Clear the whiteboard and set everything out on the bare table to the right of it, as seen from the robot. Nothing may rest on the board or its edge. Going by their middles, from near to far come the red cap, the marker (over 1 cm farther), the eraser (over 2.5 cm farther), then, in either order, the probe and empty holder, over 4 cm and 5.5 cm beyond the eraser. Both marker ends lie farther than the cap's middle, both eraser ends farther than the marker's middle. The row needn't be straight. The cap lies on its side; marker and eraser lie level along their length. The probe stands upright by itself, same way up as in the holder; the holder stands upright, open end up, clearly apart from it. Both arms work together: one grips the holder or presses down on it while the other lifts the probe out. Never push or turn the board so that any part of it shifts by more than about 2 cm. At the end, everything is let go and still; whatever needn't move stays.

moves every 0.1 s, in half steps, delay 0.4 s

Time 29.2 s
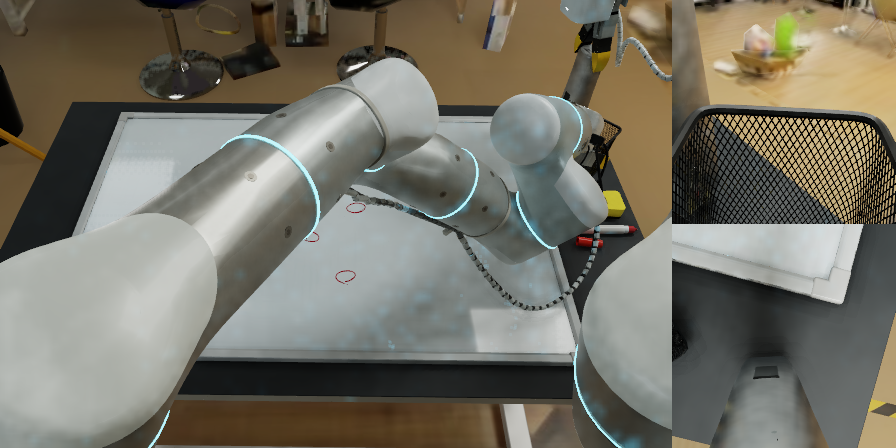C550 R622669486502600494476506597050e615574364 L620695454559553561572500430078e505608369

hold
hold
hold
hold
R502498499500500500540 L500500497500500500533
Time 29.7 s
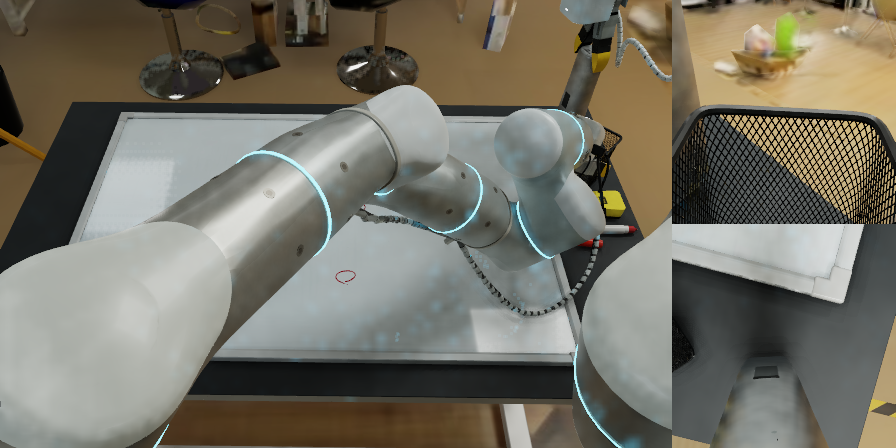C550 R622670486502600494476506597050e615574364 L621697454559553561572500431078e507613366

R502498499500500500540 L499500498500500500533
R500498500500500500536 L499500498500500500528
R500500500500500500516 L500498500500500500508
R500472500 L479484481
R500444500 L459472461
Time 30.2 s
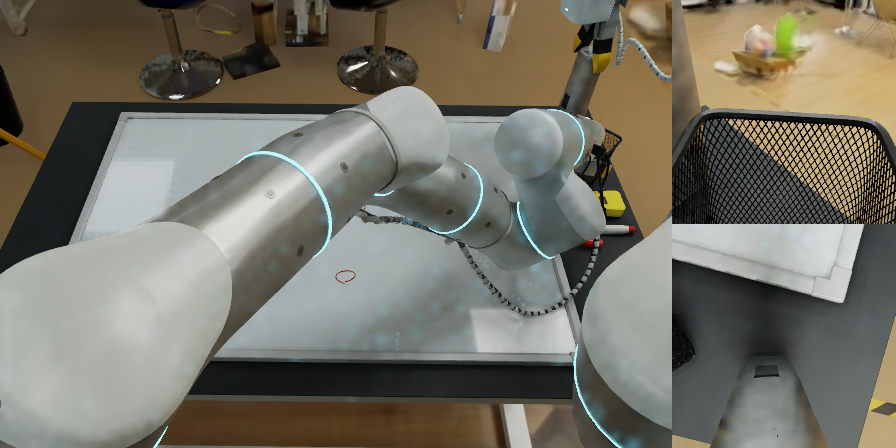C550 R623670486502600494476506597075e615573364 L621697454559553561572500431102e507612367

R498412501 L436462433
R498396501 L417458420
R498396504 L417460417
R499406506 L422466423
R500434503 L443478445
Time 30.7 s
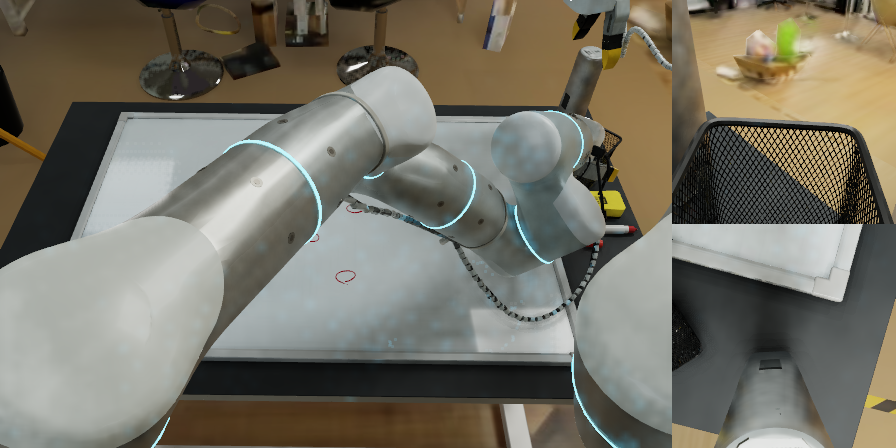C550 R623658485503600493475507597091e613568364 L614690445559551563573500432110e499606372

R501454504 L462486461
R498480501 L477496482
R498492501 L490500493
L496502501
hold
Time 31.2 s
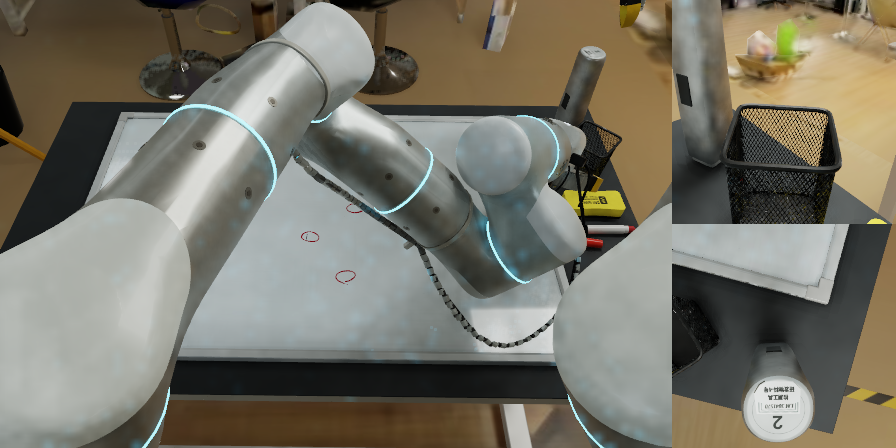C550 R623641486503600494475506597091e611561363 L601682432559553561572499431110e487597378

hold
hold
hold
hold
hold
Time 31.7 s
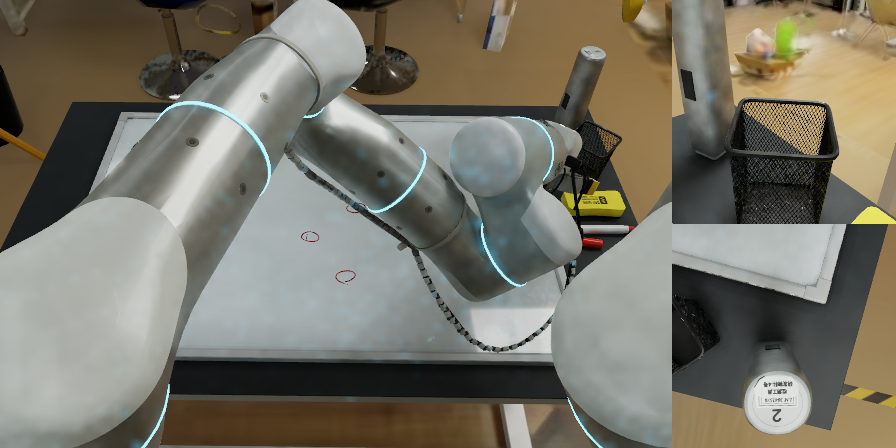C550 R623641486503600495476506597091e610560363 L600682431559553561572500431110e485596379

hold
hold
hold
hold
hold
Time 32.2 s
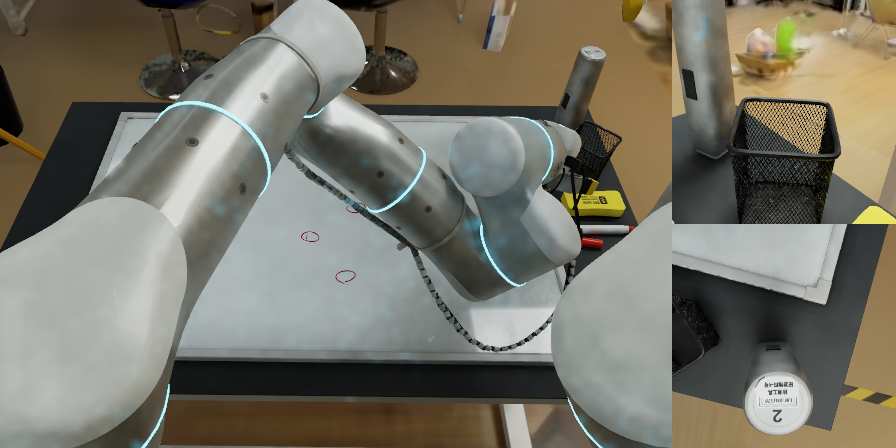C550 R623641486503600494476506597091e610560363 L600682431559553561572500431110e485596379

hold
hold
hold
hold
hold
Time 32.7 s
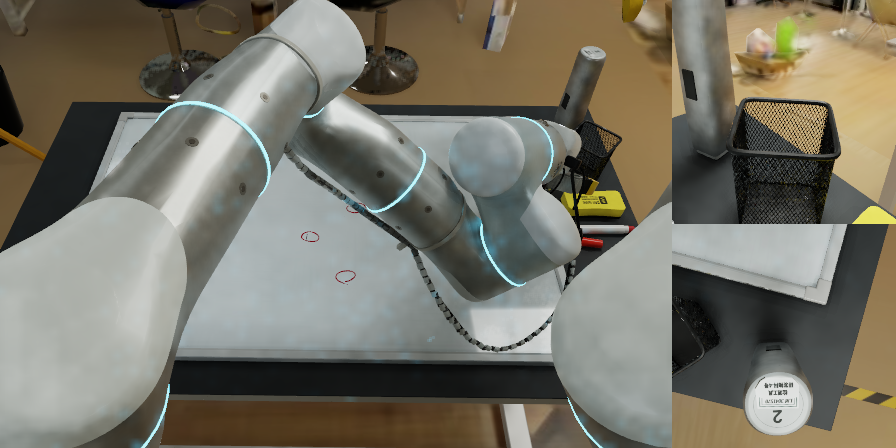C550 R623641486503600494476506597091e610560363 L600682431559553561572500431110e485596379

done
